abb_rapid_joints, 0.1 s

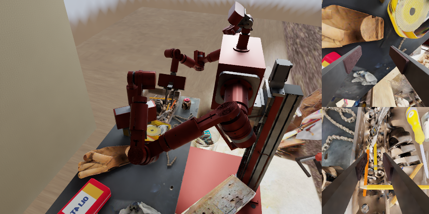R joints 142 -74 -124 -92 71 100 -37, 333 -101 43, 1 57 -82, 100 -1 1, 32. L joints -144 -73 134 -117 -68 132 -23, 366 319 157, -1 0 -100, -82 -57 1, 59. Camera 86 934 865, 21 -75 -63, -96 -27 -1
T_ROB_R: MoveAbsJ [142.2,-73.9,-124.0,-92.4,70.7,99.6,-37.3], vmax, fine, tool0;
T_ROB_R: g_MoveTo 31.6;
T_ROB_L: MoveAbsJ [-144.3,-73.2,134.3,-117.2,-68.5,132.2,-23.1], vmax, fine, tool0;
T_ROB_L: g_MoveTo 59.1;

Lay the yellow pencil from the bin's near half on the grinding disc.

T_ROB_R: MoveAbsJ [142.1,-73.8,-124.1,-92.3,70.6,99.3,-37.6], vmax, fine, tool0;
T_ROB_R: g_MoveTo 14.9;
T_ROB_L: g_MoveTo 59.6;
